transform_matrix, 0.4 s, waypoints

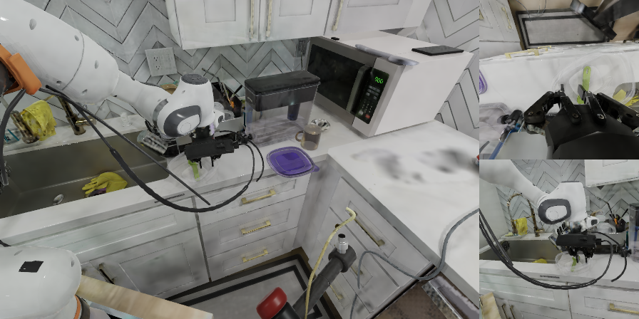R 537 -147 38, 15 7 -99, -48 88 -1, 39. Camera -42 -430 588, 74 20 -64, 26 -97 -1
matrix: -0.867 -0.475 0.150 0.537 -0.470 0.880 0.069 -0.147 -0.165 -0.011 -0.986 0.038; gripper: 0.039

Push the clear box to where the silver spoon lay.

matrix: -0.870 -0.478 0.124 0.585 -0.472 0.879 0.071 -0.212 -0.142 0.003 -0.990 0.039; gripper: 0.040
